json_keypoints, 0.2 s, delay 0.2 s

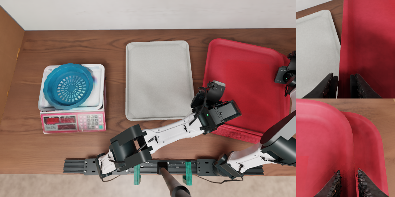R 410 -534 159, 65 -27 -71, -23 -96 15, 15. L 301 -167 186, 82 -10 -57, -25 -95 -19, 13. Camera 32 45 916, 31 2 -95, 1 -100 -2
{"right": {"points": [331.9, -501.9, 244.1, 414.1, -517.4, 156.4, 406.0, -550.7, 161.6]}, "left": {"points": [203.1, -155.5, 254.9, 296.8, -183.0, 183.3, 305.1, -151.7, 189.6]}}

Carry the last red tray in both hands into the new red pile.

{"right": {"points": [316.3, -552.4, 254.0, 401.7, -578.2, 173.1, 396.7, -597.3, 176.4]}, "left": {"points": [197.4, -207.0, 241.3, 295.4, -230.7, 175.5, 300.4, -211.7, 179.2]}}
